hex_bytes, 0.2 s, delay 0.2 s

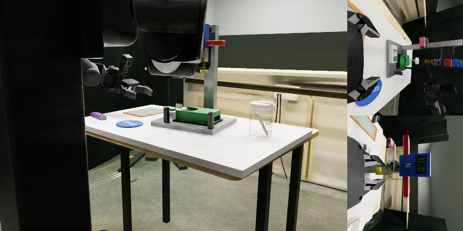R 94 52 1068, 52 12 85, 85 0 -52, 39. L -116 186 1261, 79 35 -50, -53 -1 -85, 106. Camera 276, 0 21 98, 100 0 0

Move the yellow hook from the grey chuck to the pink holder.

80C7FD83D800800800A3C800800800800800800002
